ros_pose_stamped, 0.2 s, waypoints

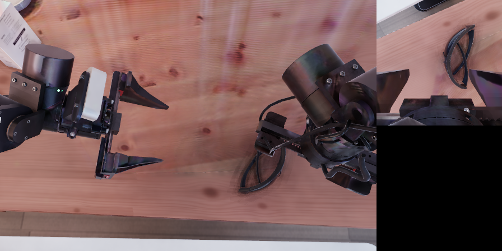R 193 -187 110, -1 0 -100, 40 92 -1, 87. L 239 34 112, -7 -93 -35, 100 -7 -3, 87. Camera 72 -15 624, 33 0 -94, 1 -100 0
right_pose: {position: {x: 0.1927, y: -0.1869, z: 0.1102}, orientation: {x: -0.206, y: -0.979, z: 0.002, w: 0.002}}
right_gripper: {position: 0.0873}
left_pose: {position: {x: 0.2389, y: 0.0343, z: 0.1122}, orientation: {x: 0.593, y: 0.569, z: -0.425, w: 0.379}}
left_gripper: {position: 0.0872}

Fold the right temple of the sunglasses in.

finished: true
